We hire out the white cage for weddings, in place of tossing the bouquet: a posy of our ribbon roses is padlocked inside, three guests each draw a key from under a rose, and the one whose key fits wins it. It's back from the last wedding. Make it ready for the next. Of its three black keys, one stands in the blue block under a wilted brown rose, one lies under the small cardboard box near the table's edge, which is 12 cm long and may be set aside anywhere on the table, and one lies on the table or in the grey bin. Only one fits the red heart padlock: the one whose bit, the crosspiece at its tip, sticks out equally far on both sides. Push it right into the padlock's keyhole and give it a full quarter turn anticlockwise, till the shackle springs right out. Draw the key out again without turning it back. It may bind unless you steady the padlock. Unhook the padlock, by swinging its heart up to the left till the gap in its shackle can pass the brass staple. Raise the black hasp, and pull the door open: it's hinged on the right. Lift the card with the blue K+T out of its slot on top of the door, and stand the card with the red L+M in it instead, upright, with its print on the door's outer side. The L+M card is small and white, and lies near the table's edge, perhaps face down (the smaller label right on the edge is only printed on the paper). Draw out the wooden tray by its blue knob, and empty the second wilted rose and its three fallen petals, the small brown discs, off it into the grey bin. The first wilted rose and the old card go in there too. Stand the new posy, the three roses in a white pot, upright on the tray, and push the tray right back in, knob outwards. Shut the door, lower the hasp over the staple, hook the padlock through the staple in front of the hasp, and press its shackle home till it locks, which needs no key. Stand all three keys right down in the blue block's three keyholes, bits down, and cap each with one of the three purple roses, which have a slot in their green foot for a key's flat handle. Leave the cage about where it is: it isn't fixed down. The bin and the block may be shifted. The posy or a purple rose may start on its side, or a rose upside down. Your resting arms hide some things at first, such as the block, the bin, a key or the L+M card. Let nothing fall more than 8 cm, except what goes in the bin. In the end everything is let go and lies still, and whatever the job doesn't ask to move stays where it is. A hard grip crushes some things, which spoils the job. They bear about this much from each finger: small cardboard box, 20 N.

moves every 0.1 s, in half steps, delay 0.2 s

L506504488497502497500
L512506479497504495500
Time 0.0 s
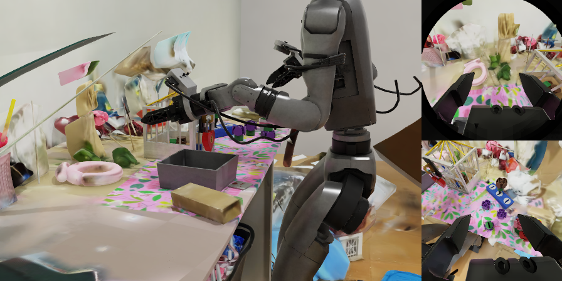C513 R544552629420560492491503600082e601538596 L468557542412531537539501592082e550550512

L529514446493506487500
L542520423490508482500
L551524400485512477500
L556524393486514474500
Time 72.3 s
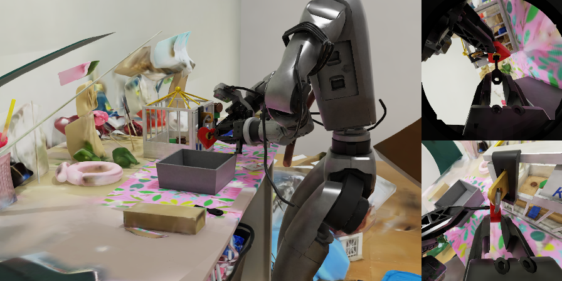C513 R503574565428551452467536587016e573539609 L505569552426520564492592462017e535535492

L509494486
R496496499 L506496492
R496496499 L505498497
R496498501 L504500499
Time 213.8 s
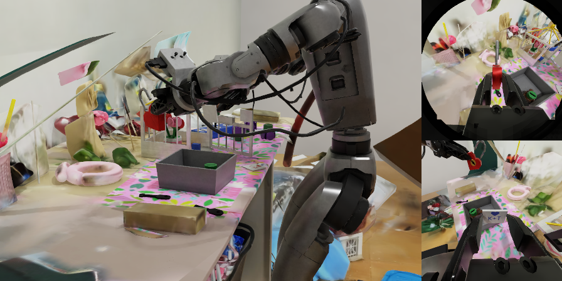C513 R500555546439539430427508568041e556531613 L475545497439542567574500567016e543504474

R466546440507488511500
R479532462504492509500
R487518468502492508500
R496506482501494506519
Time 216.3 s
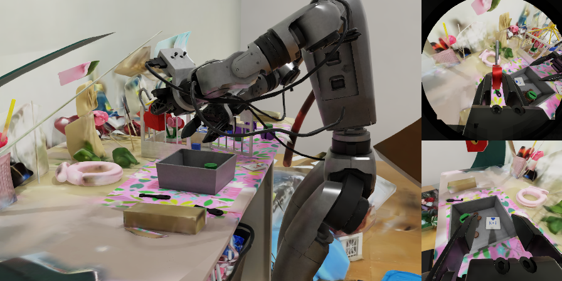C513 R491568532442538428422501563059e548535597 L475545497439542567574500567016e543504474

R502492489
R502492489
R502492491
R502494491
R502492491
R502492491
R502494491
R502494491
R512484497498492500500
R521476501496488501500
R546460512495470505500
R566450520494454510500
R577454522498440517500
R578458511501432524500
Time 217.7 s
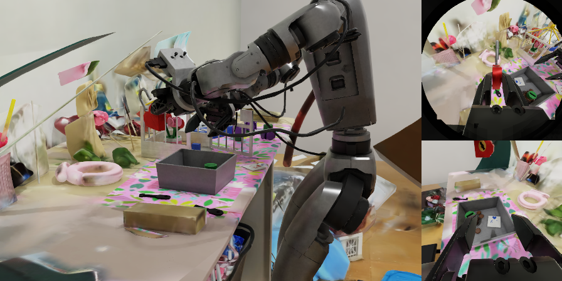C513 R495564536449537423416499555059e548534602 L475545497439542567574500567016e543504474

R571470505507430533500
R565482508512432536500
R561490505513434538500
R554498510515436538500
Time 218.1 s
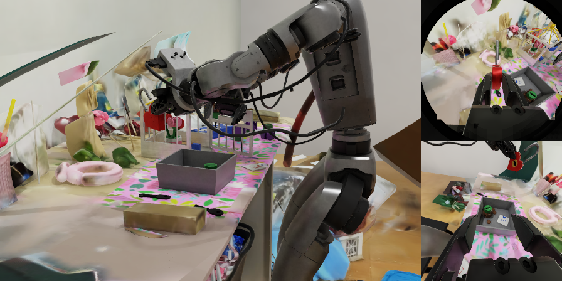C513 R507558539476534409403485520059e549529611 L475545497439542567574500567016e543504474

R551504509517438539500
R545510510519438541500
R543514511520440543500
R541516509520440543500
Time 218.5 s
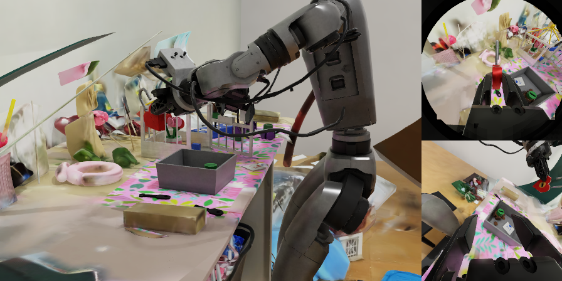C513 R517558540503540408409464481059e547525612 L475545497439542567574500567016e543504474

R541516507520440543500
R536518506520440543500
R533522509520442543500
R531524509522442542500
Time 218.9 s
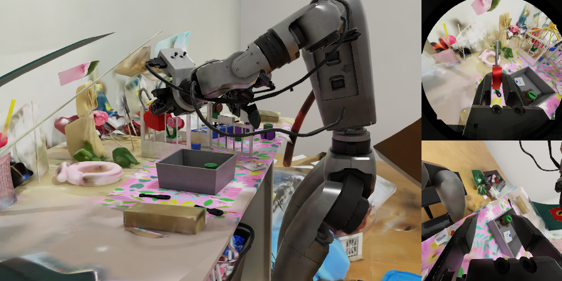C513 R524560541523553418434447447059e542522610 L475545497439542567574500567016e543504474

R527526510522444544500
R525526509523444546500
R523526509523444546500
R521528510525446546500
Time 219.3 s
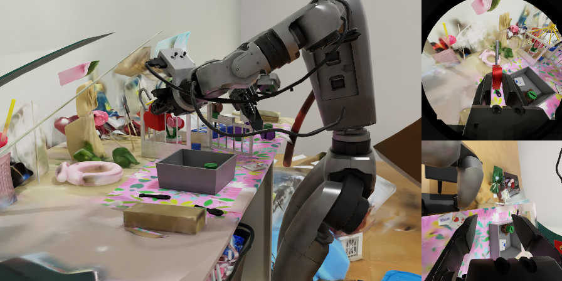C513 R529564543532570436471443424059e538520607 L475545497439542567574500567016e543504474

R517530511525446548500
R513530511527448547500
R507532515527450549500e493504477
R504534520530452551500e495508479
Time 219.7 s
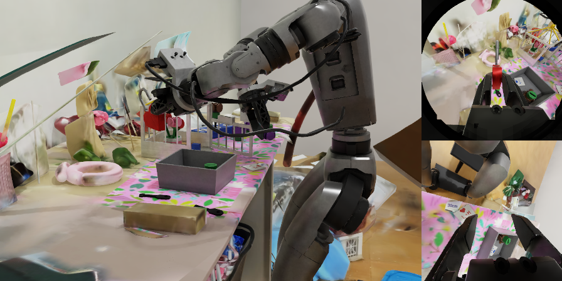C513 R533569544528586457513452413059e535518603 L475545497439542567574500567016e543504474

R499534523529458549500
R494532526531464546500
R484530530529478539500
R477526534526490533500
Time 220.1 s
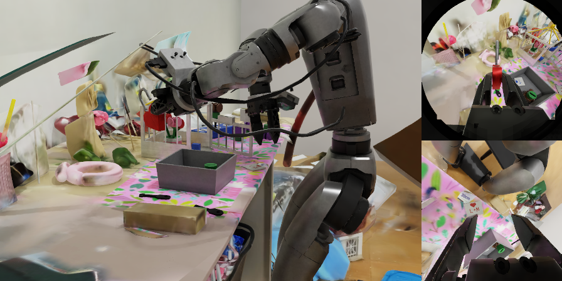C513 R535575548512597478548475416059e534519600 L475545497439542567574500567016e543504474

R476520528517500523500
R480514521512504516500
R487506513508504508500
R492502508505502505500
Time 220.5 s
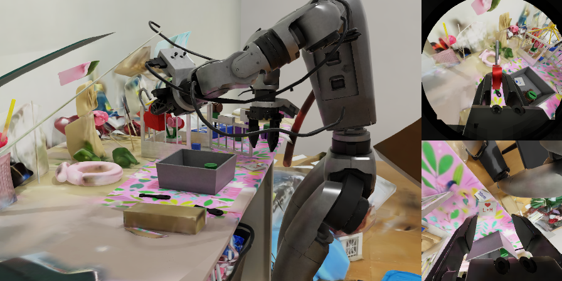C513 R532579553496600492556495418059e534520599 L475545497439542567574500567016e543504474

R497500503
hold
hold
R494512501
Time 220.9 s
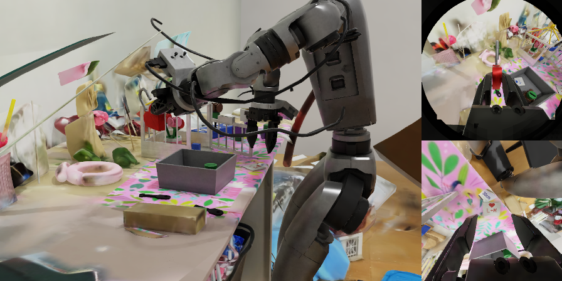C513 R531580554494600494556499417059e535520599 L475545497439542567574500567016e543504474

R493524504
R491538506
R493544506
R493540504
R494532501
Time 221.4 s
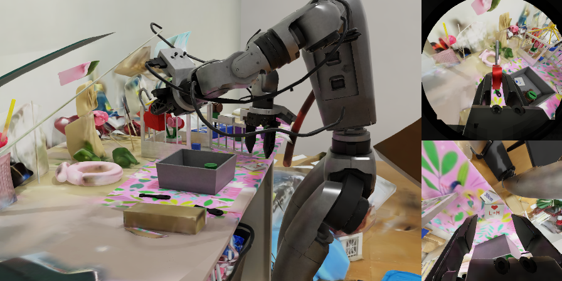C513 R530584555493600495555499417059e535522599 L475545497439542567574500567016e543504474

R496522501
R498518500
R500512500500498500495
R500506500500498500495
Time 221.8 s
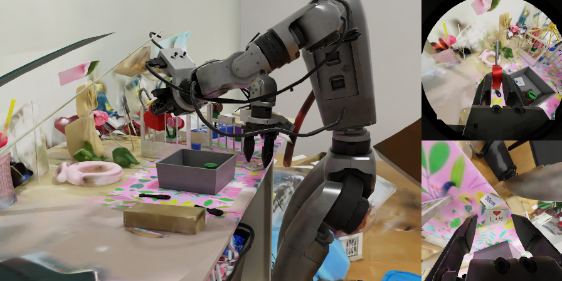C513 R529589555493600495555499417059e536524597 L475545497439542567574500567016e543504474

R500502500500500500490
R502502500500500500490
R502502500500500500490
R502502500500500500490
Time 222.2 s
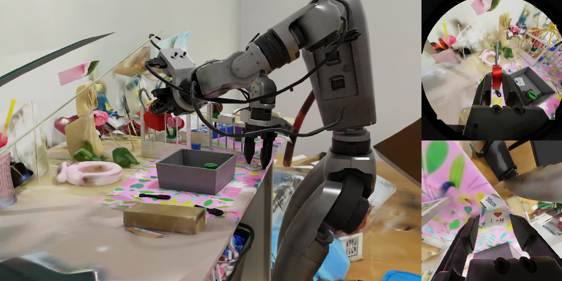C513 R529590555493600495556499417050e536524597 L475545497439542567574500567016e543504474

R502500498500500500490
R502500498500500500490
R502500498500500498495
R502502500500500500495
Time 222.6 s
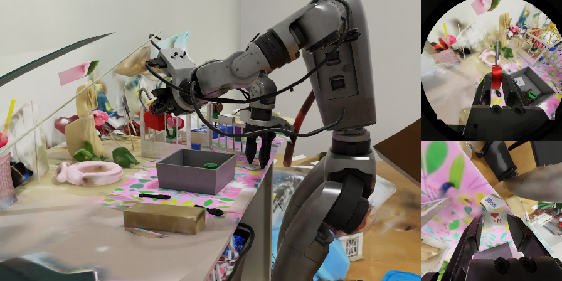C513 R529590555493600495556499417041e536524597 L475545497439542567574500567016e543504474

R500502500500500500495
R500500500500500500505
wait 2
R502488498
R502474498
R503450493497510497500
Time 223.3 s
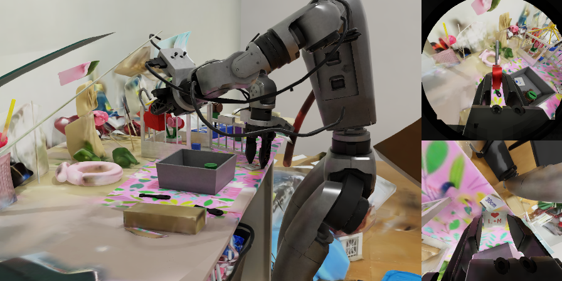C513 R529590555493600495556499417041e536524597 L475545497439542567574500567016e543504474

R504436491495518495500
R509428484488540490500
R511428477481556488500
R512428481474566485500
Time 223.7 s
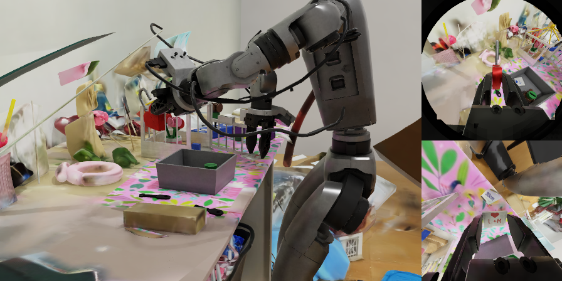C513 R529582554493600494550498414041e536522600 L475545497439542567574500567016e543504474

R509430486468568487500
R505430495462566488500
R503430497459564489500e537492557
R503430503453558492500e547486563
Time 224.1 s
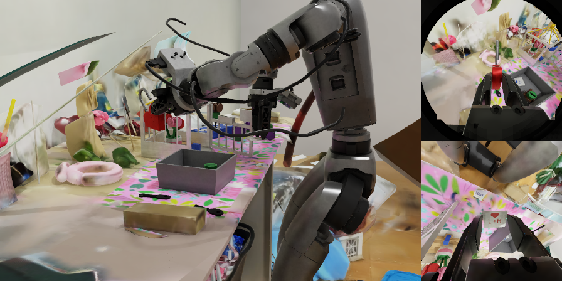C513 R531571553496598482514483402041e540522607 L475545497439542567574500567016e543504474

R503432505449556493500
R505438511445552492500
R497438515443550494500
R495442524441544493500
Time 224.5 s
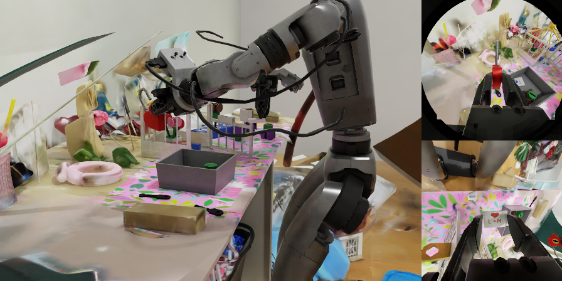C513 R531560555491591459477458412041e550521618 L475545497439542567574500567016e543504474

R493442524439542491500
R492448530436538490500
R491450531434536488500
R486458538435534484500
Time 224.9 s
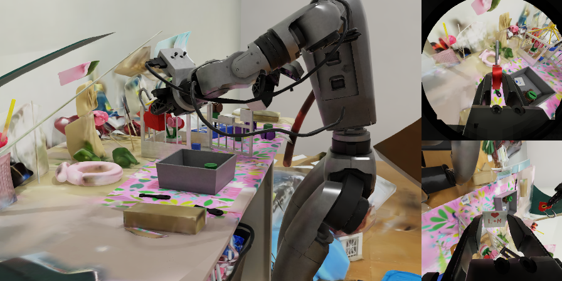C513 R531553560481577439454438436041e565516627 L475545497439542567574500567016e543504474

R483462541434534480500
R480470546435534476500
R479476552436534471500
R477482554438534469500
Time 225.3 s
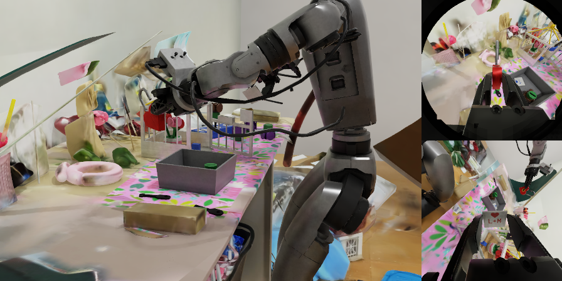C513 R530547567471552419438426474041e576509630 L475545497439542567574500567016e543504474

R477488552439536465500
R475496553442538462500
R473502555444538459500
R472508556447540457500
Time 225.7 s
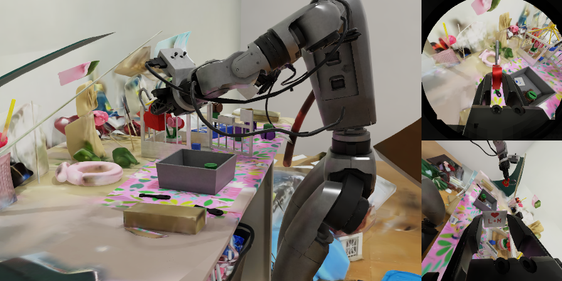C513 R526545576460525412423439518041e579512630 L475545497439542567574500567016e543504474

R470512556451540454500
R471518552456538452500
R470524548461536453500
R474526539468532460500
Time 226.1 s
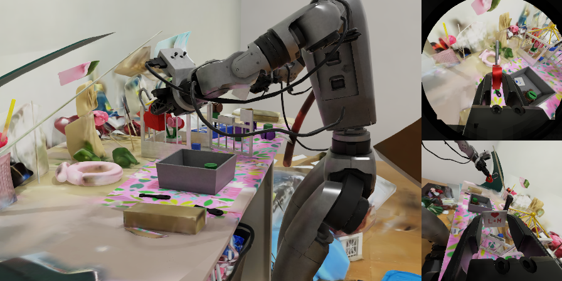C513 R521546584446511416418469549041e579515628 L475545497439542567574500567016e543504474

R477526534476528464500
R485520526484518475500
R492516518490512482500
R494508512494508491500
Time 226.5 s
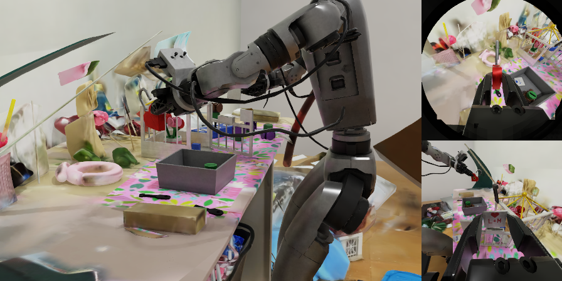C513 R517550590435509425424497565041e579517628 L475545497439542567574500567016e543504474

R498506509499506494500
R499504506
R501504504
R501502506
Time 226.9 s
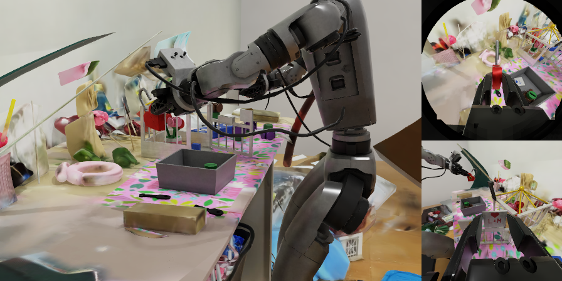C513 R516551591433510427427503568041e579517628 L475545497439542567574500567016e543504474

R501502506
R501502506
R501502506
R501502506
R501502506
R501502506
R501504506
R501504506
R501502506
R501502506
R498506502
R493508497
R490512492500500500500
R489514488
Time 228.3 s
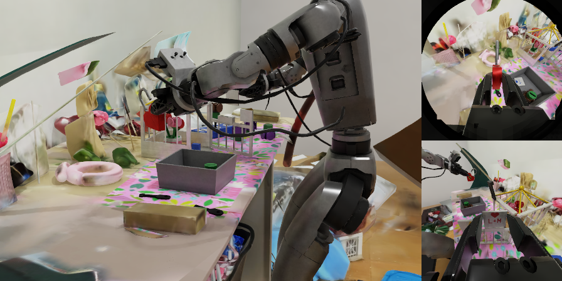C513 R515551591432511427427504568041e579517628 L475545497439542567574500567016e543504474

R489518488
R489518488
R491518488
R492516490
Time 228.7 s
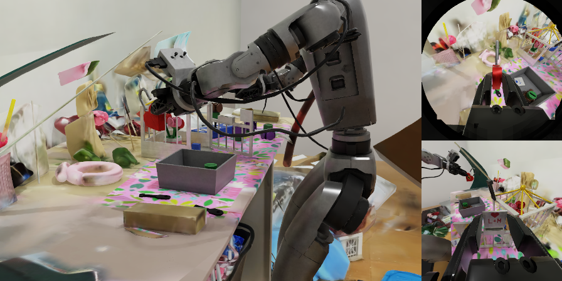C513 R513553589432510427427504568041e577520627 L475545497439542567574500567016e543504474

R494514493
R498514498
R502514500
R502512500
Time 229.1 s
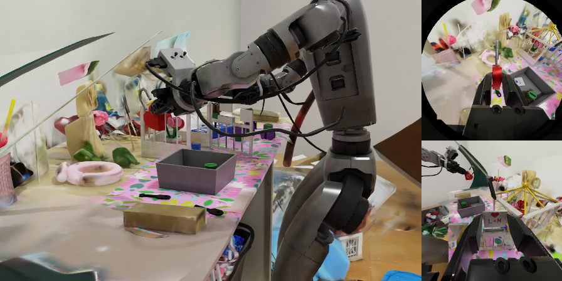C513 R511555587432510427427504569041e576522626 L475545497439542567574500567016e543504474

R502506500
R502504500
hold
hold
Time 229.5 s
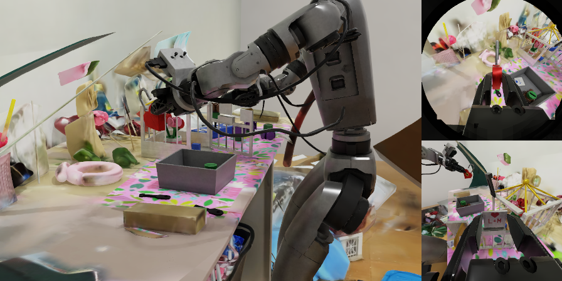C513 R511556587432511428428504569041e575523625 L475545497439542567574500567016e543504474

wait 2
R502502500
R502504500
R504504499
R504506499
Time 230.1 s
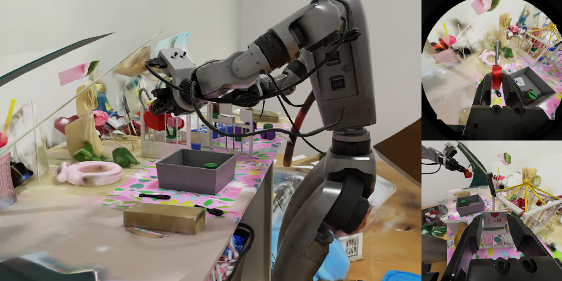C513 R511557587432511427427504569041e575523625 L475545497439542567574500567016e543504474

R502506500
R502506500
R502506500
R502506500
